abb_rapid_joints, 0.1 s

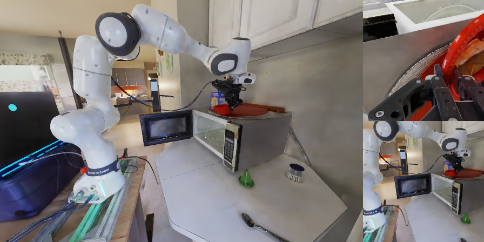R joints -17 17 23 -96 19 123 -11, 689 122 366, 18 41 -89, -19 91 38, 18. Camera 298 -511 493, 13 95 -28, 99 -15 -4
MoveAbsJ [-17.1,16.6,22.9,-95.6,19.1,122.5,-10.6], vmax, fine, tool0;
g_MoveTo 18.1;

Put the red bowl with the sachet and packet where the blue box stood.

MoveAbsJ [-18.3,13.3,22.6,-93.7,19.7,117.0,-10.4], vmax, fine, tool0;
g_MoveTo 0.0;
